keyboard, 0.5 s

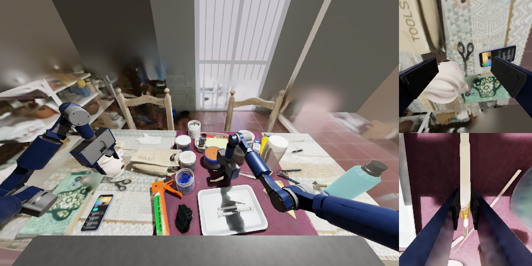R 156 704 441, 0 100 0, -39 0 92, 14. L -440 522 393, 0 100 1, -15 1 -99, 86. Base. Camera 719, 0 63 78, 100 -1 0

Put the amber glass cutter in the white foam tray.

R> d1 r23 w1 x14
